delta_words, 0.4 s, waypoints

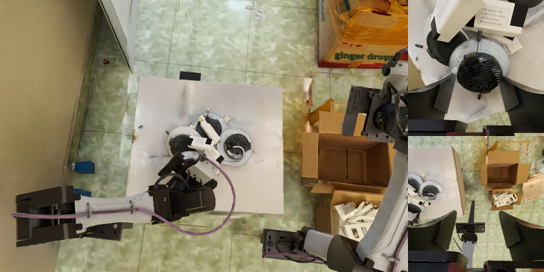R 357 717 211, 7 87 48, 99 -1 -13, 87. L -48 992 147, 25 68 69, 78 28 -56, 87. Camera 1037, 0 97 25, 100 0 0

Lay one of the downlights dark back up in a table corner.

L right 22 up 13 away 6 cw 1 tipright 3 close 41
